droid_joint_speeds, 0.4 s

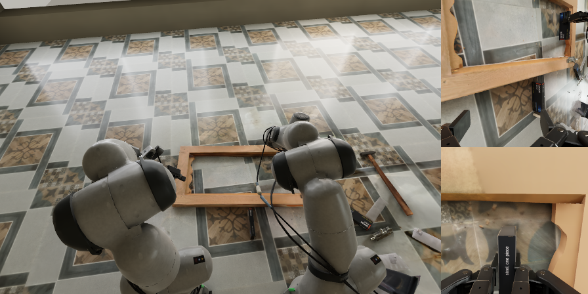R joints 28 40 -30 -108 28 139 -22, 624 -243 37, -2 -1 -100, 5 -100 0, 22. L joints 18 -1 13 -140 -39 107 53, 386 295 201, -1 -71 -70, 0 -70 71, 89. Camera -127 70 1091, 63 4 -77, 4 -100 -2

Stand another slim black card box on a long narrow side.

[0.00, 0.00, 0.01, 0.00, -0.01, 0.00, 0.00, 0.76, 0.00, 0.00, 0.00, 0.00, 0.00, 0.01, 0.00, 0.00]
